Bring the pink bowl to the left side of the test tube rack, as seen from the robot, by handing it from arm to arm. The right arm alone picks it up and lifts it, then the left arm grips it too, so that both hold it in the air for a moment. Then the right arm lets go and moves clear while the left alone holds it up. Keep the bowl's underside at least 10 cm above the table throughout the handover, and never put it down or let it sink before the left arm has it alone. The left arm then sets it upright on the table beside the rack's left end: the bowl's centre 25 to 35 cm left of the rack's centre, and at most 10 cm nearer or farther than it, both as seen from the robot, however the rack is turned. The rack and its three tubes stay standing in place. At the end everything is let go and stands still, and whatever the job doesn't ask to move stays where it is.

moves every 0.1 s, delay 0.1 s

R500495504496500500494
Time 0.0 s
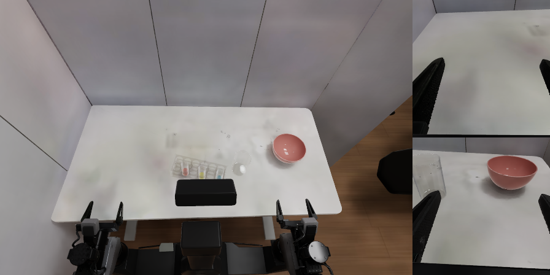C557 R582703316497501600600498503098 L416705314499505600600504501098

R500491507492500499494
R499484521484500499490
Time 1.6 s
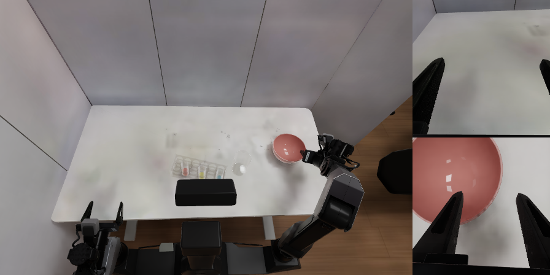C557 R614716372498571570598516486051 L416705314499505600600504501098

R507509501498501502500
R502503500
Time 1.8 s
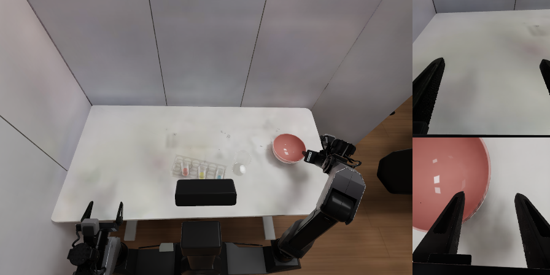C557 R617719372497573568597519484049 L416705314499505600600504501098

hold
hold
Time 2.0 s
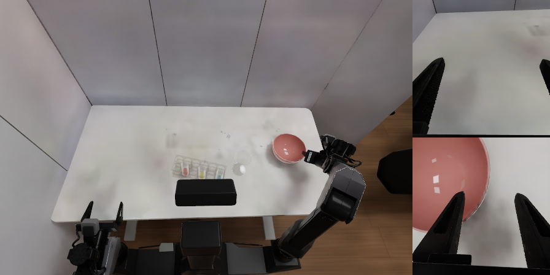C557 R617719372497573568597519484049 L416705314499505600600504501098

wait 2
R499504504
R498508510
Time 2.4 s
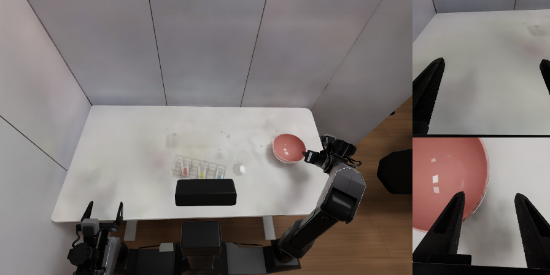C557 R618719373497573568597519484049 L416705314499505600600504501098

R497516517
R496522521
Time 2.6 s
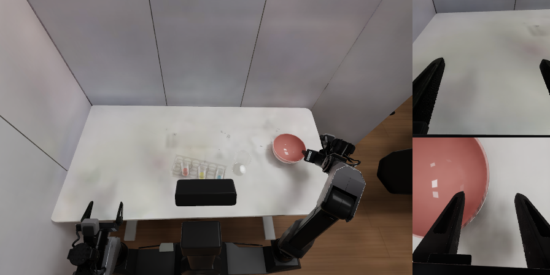C557 R618720375497572569597518484049 L416705314499505600600504501098

R496523519498499500495
R496522516498499500495
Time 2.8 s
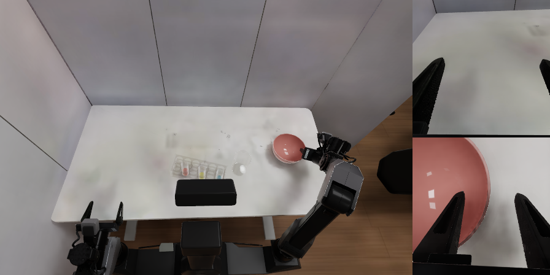C557 R617724379498572569597518484048 L416705314499505600600504501098

R497515511499500501480
R498510508499500501482
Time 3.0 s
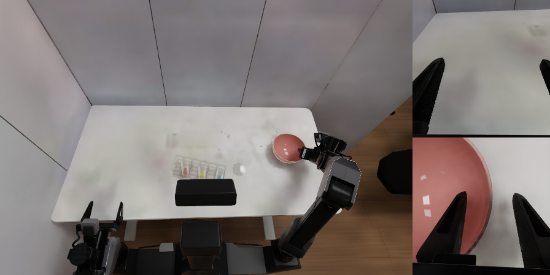C557 R616728381497573568597519484036 L416705314499505600600504501098

R499505504499500500464
R500502503500500499471
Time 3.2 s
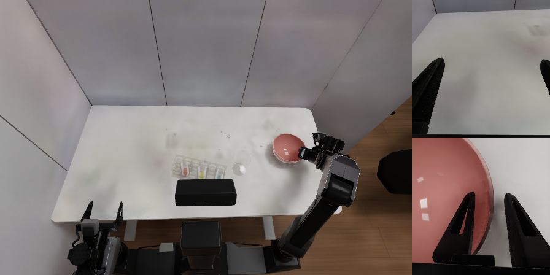C557 R616729382497574568597519484021 L416705314499505600600504501098

R500500502501500500487
R500500501500500500493
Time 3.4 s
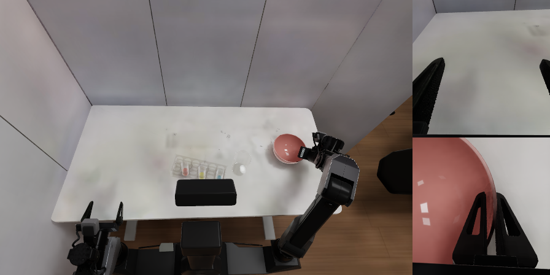C557 R616729382497573568597519485008 L416705314499505600600504501098

R500500501500500500493
R500501500500500500493
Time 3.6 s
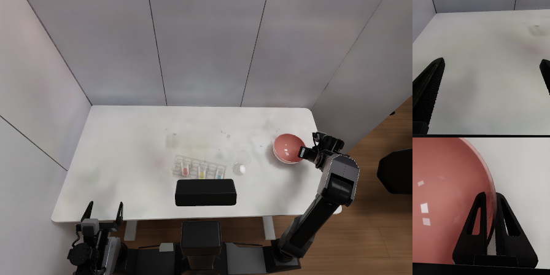C557 R616729383497573568597519485008 L416705314499505600600504501098

R500500501
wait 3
R499490500 L500495502497500500495
R498480500 L500489503494500500495
R489459500501498499493 L500477514488500500492
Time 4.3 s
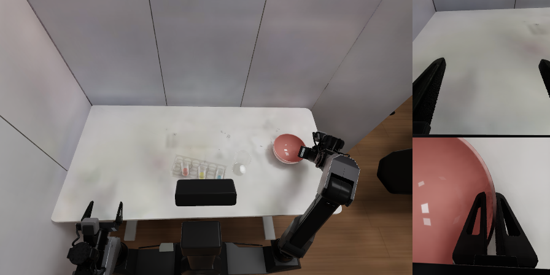C557 R616729382496575566597519484008 L416704315499508600600504501095

R481441501503497499493 L500468523485500500495
R468435502505493498493 L504467534483502499493
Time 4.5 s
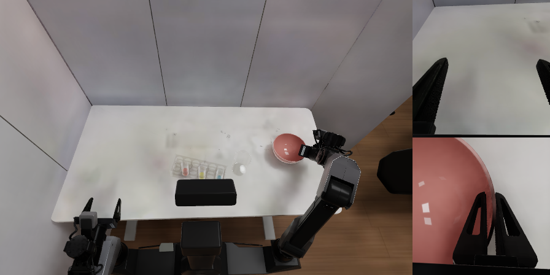C557 R613720381495577564597519485007 L416698319499519598600504500089

R459439501505490498493 L508469540483504498495
R448449499504489499493 L515474543485506497493
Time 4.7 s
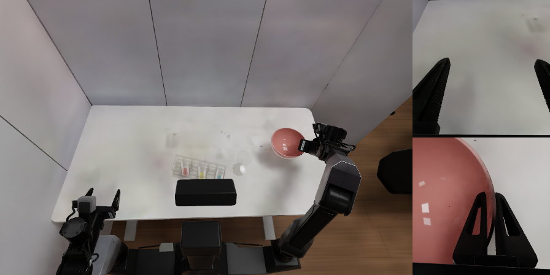C557 R606710382492576565598519491007 L417691326501530595600503498085

R444455499504489499493 L525476543487511496495
R438463497504488499493 L531481540487512496493
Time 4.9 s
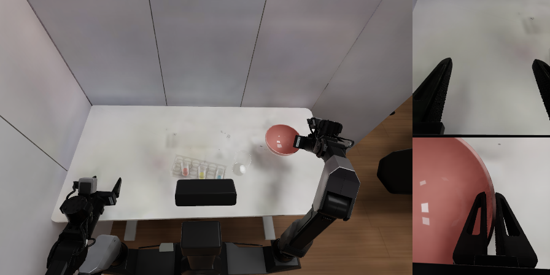C557 R596703381488575565598519497007 L422687335509538592599500490081

R436468497504488500493 L531482540488509496495
R433473495503488500493 L537485538489510497493
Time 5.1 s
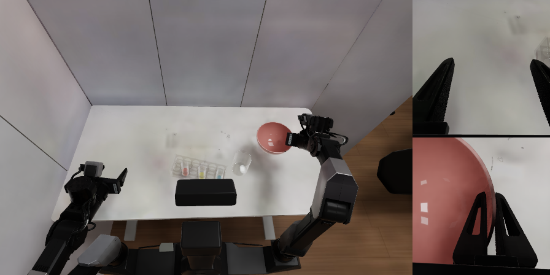C557 R588699381485575565598518501007 L426684340514544589599496486078

R433476495503488500493 L539486536489510498495
R431480495503487500493 L542488533490509498493
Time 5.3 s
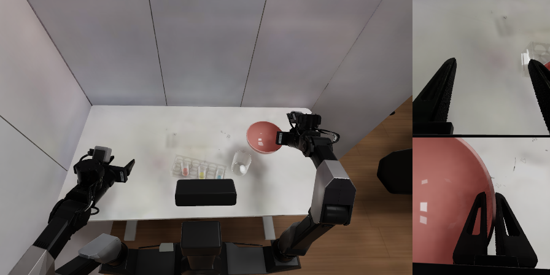C557 R576696380481575563598518507007 L433681348521550584598493480073

R431482494502487500493 L544489532490508498495
R430486494502487501493 L547492528490509499493
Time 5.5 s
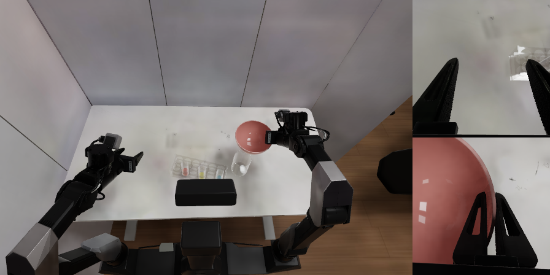C557 R564693379478575563597518514007 L441679354526556579596489475069

R430489495501487501493 L548493526491509500495
R430494494500487500493 L550494522491508501493
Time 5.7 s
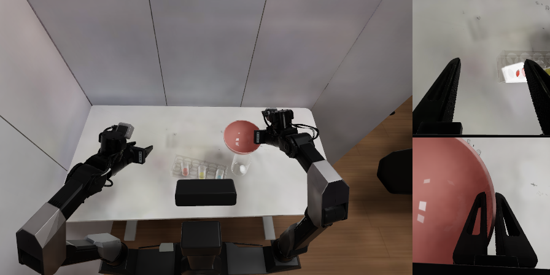C557 R549690378472574561596518523007 L453677360532562571594486469064

R430495495501487501493 L552495520491508501494
R431497494500487501493 L554497516492508501492
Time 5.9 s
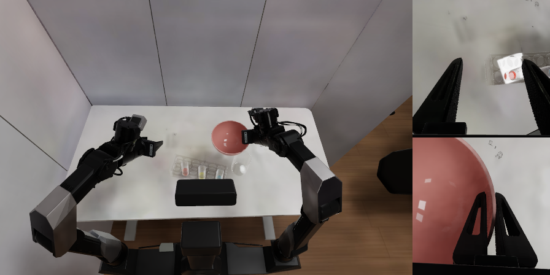C557 R536689377467574559594518530007 L462676364535567565593485465059

R432498494500488500493 L553498512492507501495
R446500495500491500493 L542499507494506501493
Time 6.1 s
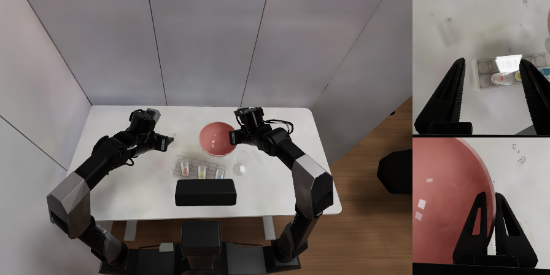C557 R524688377463573557591518536007 L472676366538571559591483462054

R459502496500493500493 L531499505496504501495
R480502498500496500493 L515499502
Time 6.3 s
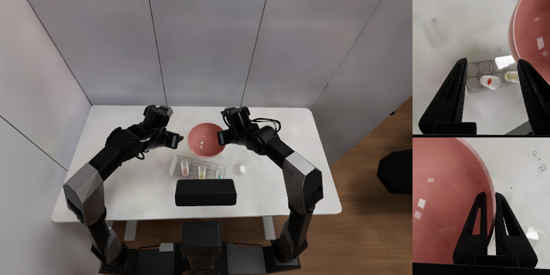C557 R517688376461574555590518540007 L478677367539573556590483460051

R492499499 L506498502
R498496500
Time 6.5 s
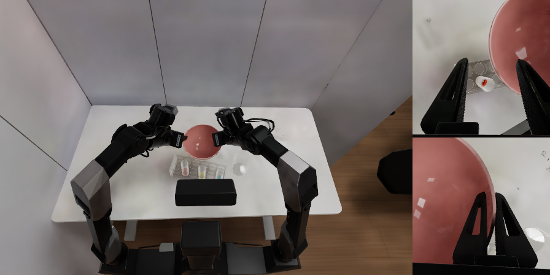C557 R514690375461575554589517542007 L480677368539574555590483459050

R500495500
R500495500
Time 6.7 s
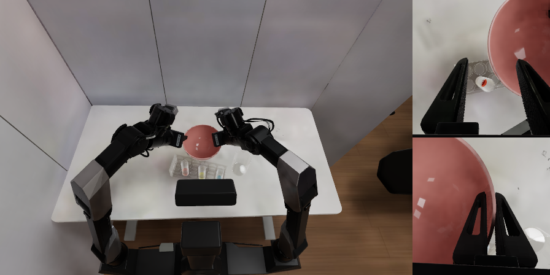C557 R514690376460574554589517542007 L480677368539574555590483459050

R500495500
R500496500
R500497500
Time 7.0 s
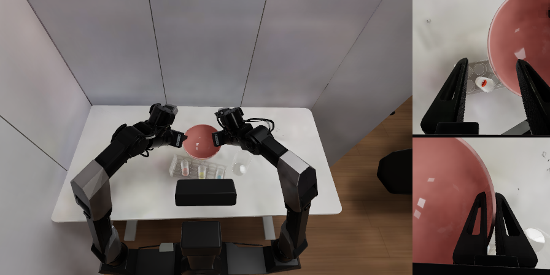C557 R514689376460574554589517542007 L480676368539574555590483459050

hold
hold
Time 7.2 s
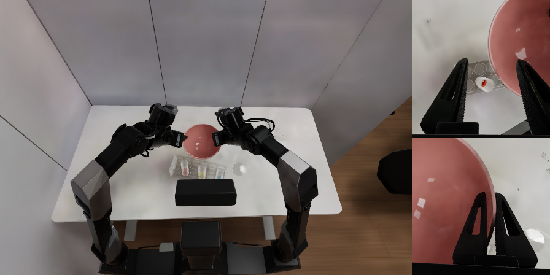C557 R514689376460574554589517542007 L480676368539574555590483459050

hold
hold
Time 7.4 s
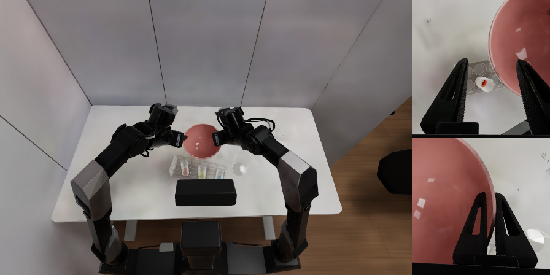C557 R514689376460574555589517542007 L480676368539574555590483459050

L502505503502500499500
L505511506503500499500
L508521509504500500500
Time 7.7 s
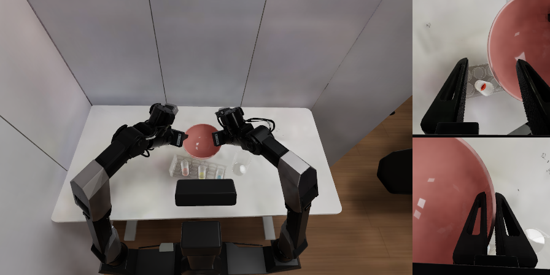C557 R514689376460574555589517542007 L481677369540572557590482459050

L511526514505501499500
L510525512503501500495
